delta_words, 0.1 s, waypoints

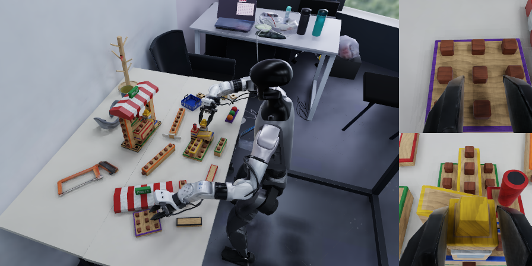R 20 867 961, -33 48 -81, -92 1 39, 31. L -176 919 522, -84 50 -22, -26 -1 97, 26. Camera 972, 0 70 72, 100 0 0

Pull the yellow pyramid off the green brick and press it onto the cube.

R right 1 down 5 tipaway 0 close 11 L up 1 near 1 tipaway 0 close 1
